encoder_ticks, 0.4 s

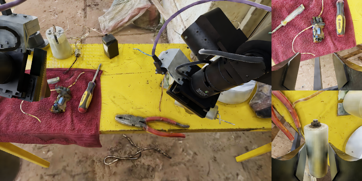R joints 35 84 58 -43 0 -22, 249 -150 80, 29 20 -93, 82 -55 13, 40. L joints -14 68 54 -42 2 2, 270 235 137, 54 -17 -83, -30 -95 0, 66. Camera 37 17 479, 54 -5 -84, -5 -100 3
2449,3009,2705,1563,2050,1798,40,1884,2817,2662,1571,2068,2073,66

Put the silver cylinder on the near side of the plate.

2437,3021,2633,1718,2065,1807,0,1884,2817,2662,1571,2068,2073,66
